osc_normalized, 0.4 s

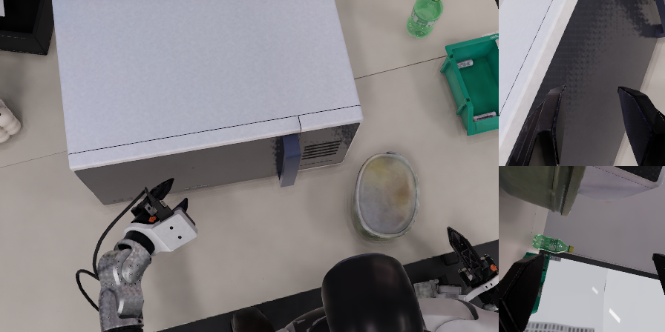R 146 -243 111, 94 34 9, -20 28 94, 82. L 281 227 248, 71 -53 -46, -69 -38 -62, 39. Camera 3 161 1270, 28 -6 -96, -20 -98 0

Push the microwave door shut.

done
